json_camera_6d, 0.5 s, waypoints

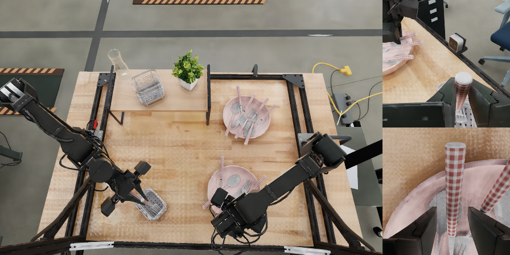R 162 305 816, 3 38 92, -84 -49 23, 29. L -151 231 699, 67 69 28, -63 72 -29, 11. Camera 910, -2 -38 -92
{"right": {"position": [0.162, 0.305, 0.816], "rotation": [-0.540, 0.785, -0.304, -0.841, -0.490, 0.229], "gripper": 0.029}, "left": {"position": [-0.151, 0.231, 0.699], "rotation": [0.400, -0.022, -0.916, -0.626, 0.724, -0.291], "gripper": 0.011}}

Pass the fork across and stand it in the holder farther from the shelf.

{"right": {"position": [0.161, 0.305, 0.815], "rotation": [-0.540, 0.785, -0.303, -0.841, -0.490, 0.229], "gripper": 0.000}, "left": {"position": [-0.152, 0.231, 0.702], "rotation": [0.404, -0.019, -0.915, -0.625, 0.724, -0.291], "gripper": 0.034}}
